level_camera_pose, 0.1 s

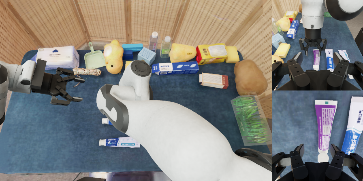R -69 752 261, -27 96 1, 3 2 -100, 58. L -211 564 232, 84 54 3, 3 -1 -100, 68. Camera 837, 1 93 38, 100 -1 0
R483688315473596501503502400058 L447641308584554503503499400068

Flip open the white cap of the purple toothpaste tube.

R485684312475597500503500400058
